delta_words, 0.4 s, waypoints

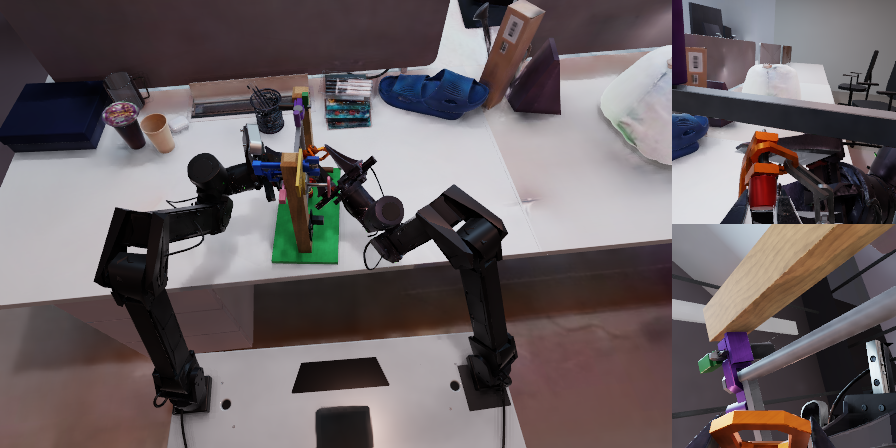R -41 635 558, -62 -44 65, -73 63 -27, 39. L -84 621 537, 95 -14 26, 25 -12 -96, 11. Camera 863, -2 85 52, 100 2 0

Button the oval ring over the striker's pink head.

R right 1 away 1 tipaway 0 close 39 L right 0 open 11
